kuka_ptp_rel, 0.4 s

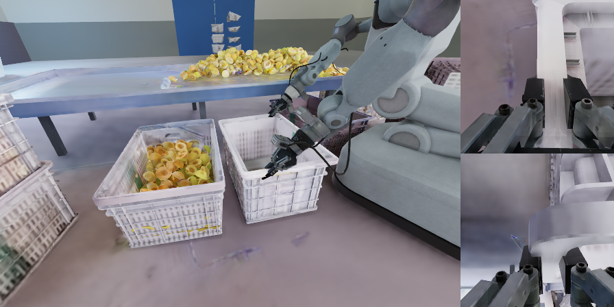R joints -161 -89 85 85 -80 7 -20, 436 263 256, 30 64 -71, -91 42 0, 14. L joints -18 39 116 -116 -104 -29 -33, 59 662 253, 29 65 -70, 91 -41 0, 14. Camera -316 1064 662, 70 -50 -51, -59 -81 -2

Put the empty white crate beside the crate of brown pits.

R: PTP_REL {A1 -0.84, A2 -0.39, A3 -0.50, A4 -1.09, A5 -0.43, A6 -0.53, A7 0.39}
R: GRIP(0.0)
L: PTP_REL {A1 -3.77, A2 1.26, A3 2.19, A4 1.03, A5 2.17, A6 1.60, A7 -0.79}
L: GRIP(0.0)
